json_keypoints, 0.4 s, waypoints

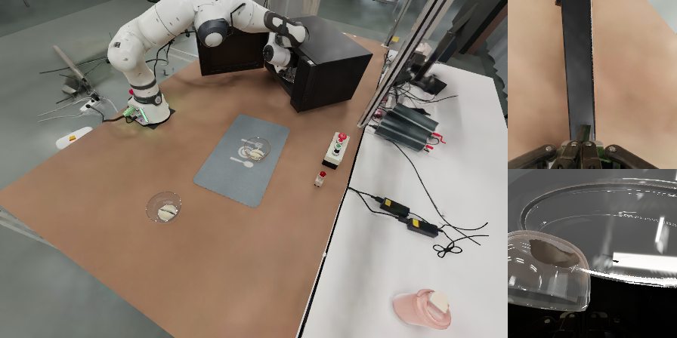R 547 183 131, 35 84 -42, -93 29 -21, 6. L 112 23 300, 1 0 -100, -72 69 0, 0. Camera 830 -1097 772, -23 55 -80, 88 47 6
{"right": {"points": [504.5, 82.3, 182.0, 558.9, 178.8, 134.1, 534.3, 186.4, 128.6]}, "left": {"points": [111.7, 22.6, 419.8, 105.1, 29.5, 299.8, 119.5, 15.7, 299.8]}}

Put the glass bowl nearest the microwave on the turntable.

{"right": {"points": [502.4, 82.1, 178.8, 565.0, 176.1, 132.8, 523.7, 188.8, 123.6]}, "left": {"points": [111.2, 24.5, 412.8, 103.6, 32.3, 292.9, 118.2, 18.3, 292.7]}}
